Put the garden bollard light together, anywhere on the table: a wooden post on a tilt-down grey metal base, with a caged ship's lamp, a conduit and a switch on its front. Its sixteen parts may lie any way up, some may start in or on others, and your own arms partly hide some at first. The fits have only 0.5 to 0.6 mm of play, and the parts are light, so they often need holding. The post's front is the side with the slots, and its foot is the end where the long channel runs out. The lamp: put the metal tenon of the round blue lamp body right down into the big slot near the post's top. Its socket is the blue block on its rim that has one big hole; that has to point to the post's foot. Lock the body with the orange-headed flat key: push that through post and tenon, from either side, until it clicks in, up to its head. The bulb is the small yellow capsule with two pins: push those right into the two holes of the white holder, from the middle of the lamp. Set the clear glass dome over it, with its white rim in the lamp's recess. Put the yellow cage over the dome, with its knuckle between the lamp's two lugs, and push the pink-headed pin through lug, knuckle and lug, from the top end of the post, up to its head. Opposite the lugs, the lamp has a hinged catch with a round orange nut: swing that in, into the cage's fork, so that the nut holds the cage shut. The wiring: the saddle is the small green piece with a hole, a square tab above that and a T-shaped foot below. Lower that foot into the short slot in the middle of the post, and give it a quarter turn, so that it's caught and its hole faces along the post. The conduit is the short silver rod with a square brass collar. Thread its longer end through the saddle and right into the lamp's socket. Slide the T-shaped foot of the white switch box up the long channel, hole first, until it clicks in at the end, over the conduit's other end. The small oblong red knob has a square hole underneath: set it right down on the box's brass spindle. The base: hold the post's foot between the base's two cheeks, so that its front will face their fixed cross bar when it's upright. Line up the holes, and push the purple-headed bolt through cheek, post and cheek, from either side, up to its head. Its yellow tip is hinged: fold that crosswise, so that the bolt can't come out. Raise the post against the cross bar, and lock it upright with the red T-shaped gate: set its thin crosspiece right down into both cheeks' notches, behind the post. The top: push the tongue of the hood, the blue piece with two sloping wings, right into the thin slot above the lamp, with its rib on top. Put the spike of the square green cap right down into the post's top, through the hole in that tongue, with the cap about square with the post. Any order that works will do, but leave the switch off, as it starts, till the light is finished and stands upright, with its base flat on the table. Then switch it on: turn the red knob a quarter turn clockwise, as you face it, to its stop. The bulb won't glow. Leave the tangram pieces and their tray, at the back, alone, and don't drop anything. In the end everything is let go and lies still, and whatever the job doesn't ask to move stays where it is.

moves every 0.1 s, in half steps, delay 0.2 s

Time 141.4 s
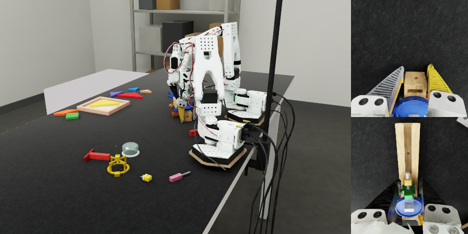C519 R507572494501600498598500519018 L508579471499600496402499481025

L502506504503502501504
R508482512 L503506505
R514464522502498504500 L503506505503502501490
R543474543503496505520 L503504505
R571492562502496504520 L502504504503502501504
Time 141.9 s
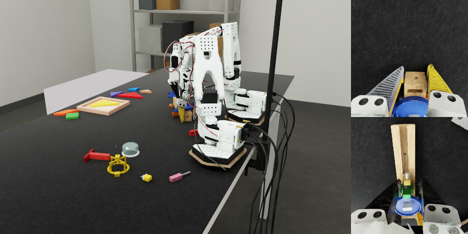C519 R509569496502600497599499517018 L508579471499600496402499481025

R591502559500500500513 L502506504
R597502549501498502500 L503506505
R603500534 L503504505503502501490
R607500523503500501500 L502506504503502501504
R608502509503498501500 L502506504
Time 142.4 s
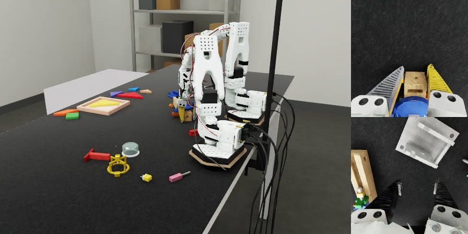C519 R531568509500600497598501521037 L508579471499600496402499481025

R609504497504498500500 L503504505
R595508484 L503504505503500501490
R585510476502500499500 L503506505503500501504
R558516477 L503506505
R537518481500500500500 L503504505
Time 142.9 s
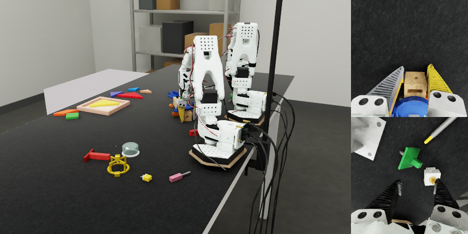C519 R554569509499600498597502524037 L508579471499600496402499481025

R516512487 L503504505
R504504495 L503506505
L502506504503502501490
L503504505503504501504
L503504505
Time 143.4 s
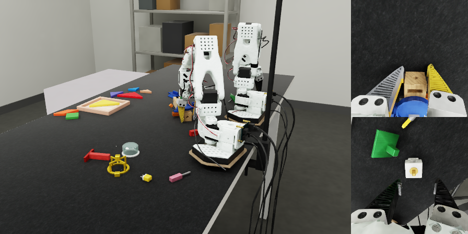C519 R561571506499600498597502524037 L508579471499600496402499481025

L503506505
L503506505
L500504504503500501490
L502504504
R495506516502500499500 L502506504503502501504
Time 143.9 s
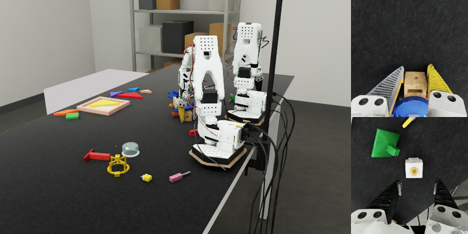C519 R561572506499600498597502525037 L508579471499600496402499481025

R487512532504500498500 L503506505
R487520518500500500500 L503504505
R492524502 L503504505
R498522496 L503504505
R502520495 L502506504
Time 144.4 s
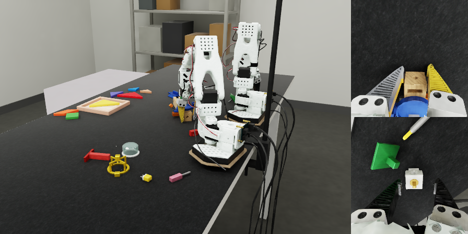C519 R561575510499600501597500526037 L508579471499600496402499481025

R506512503 L503504505
R508504507500500500500 L503504505
R507500505 L502504504
R503500505 L503506505
L503506505
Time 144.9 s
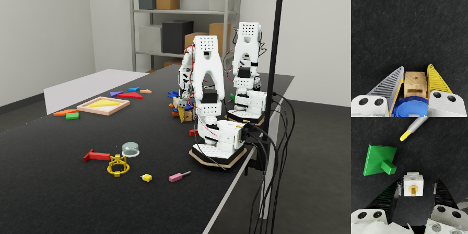C519 R561578509499600499597501525037 L508579471499600496402499481025

L502504504
L502504504
L503506505
L503504505
L502504504
L503504505
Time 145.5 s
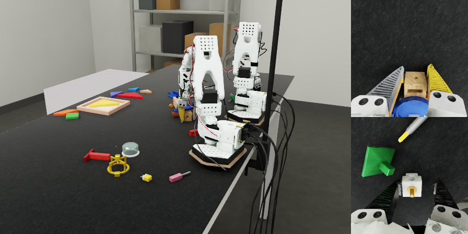C519 R561578510499600499597501525037 L508579471499600496402499481025

L502506504
R500498500500500500463 L502504504
R500500500500500500463 L503504505
R500500500500500500477 L503506505
R500500500500500500478 L503506505503502501490
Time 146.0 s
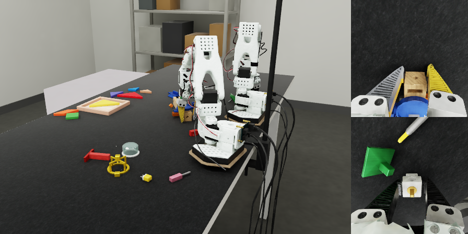C519 R561578510499600500597501525024 L508579471499600496402499481025

R500500500500500500478 L503504505503502501504
R500500500500500500478 L501504506
L503504505
L503504505
L503506505503500501490
